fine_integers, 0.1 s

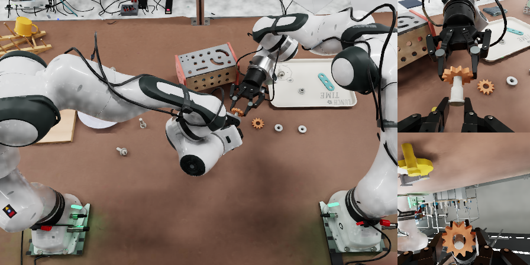R 341 -137 154, -88 46 -16, -47 -88 9, 50. L 288 -107 150, 68 -39 -62, -50 -87 0, 24. Camera -188 -2 1049, 44 2 -90, -1 -100 -2
34093,-13659,15450,-21248,6231,18569,5048,28779,-10696,15044,25552,-6817,12338,2441

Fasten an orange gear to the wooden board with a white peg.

33923,-13592,15767,-21290,6282,18440,1033,28779,-10696,15044,25548,-6790,12351,5
